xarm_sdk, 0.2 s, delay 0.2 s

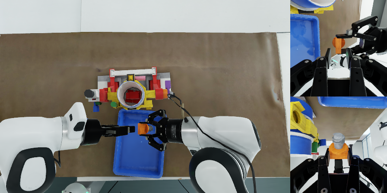R 409 12 269, 0 80 -61, -100 1 2, 40. L 411 60 301, -1 -79 -62, 1 -62 79, 33. Camera 459 2 858, 12 0 -99, -1 -100 0
right.set_servo_cartesian([409.1, 11.9, 269.3, 178.4, 52.7, -91.9])
right.set_gripper_position(387)
left.set_servo_cartesian([410.5, 60.3, 300.7, 128.0, 0.6, -0.2])
left.set_gripper_position(324)

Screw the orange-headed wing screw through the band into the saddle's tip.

right.set_servo_cartesian([408.4, 12.3, 268.8, 178.4, 52.6, -91.9])
right.set_gripper_position(0)
left.set_servo_cartesian([408.4, 51.4, 293.2, 127.6, 0.8, -0.8])
left.set_gripper_position(327)
